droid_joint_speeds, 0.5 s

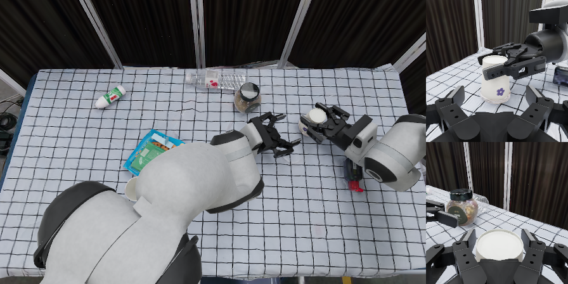R joints -42 46 19 -111 98 121 158, 663 -333 78, 72 66 -20, 68 -74 0, 64. L joints -34 50 0 -97 -141 130 115, 606 -262 76, 44 -87 -21, -89 -45 0, 85. Camera 261 -35 858, 35 2 -94, 3 -100 -1

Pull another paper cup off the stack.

[0.00, -0.14, 0.01, -0.07, 0.01, 0.00, 0.06, 0.40, 0.00, 0.00, 0.00, 0.00, 0.00, 0.00, 0.00, 0.00]
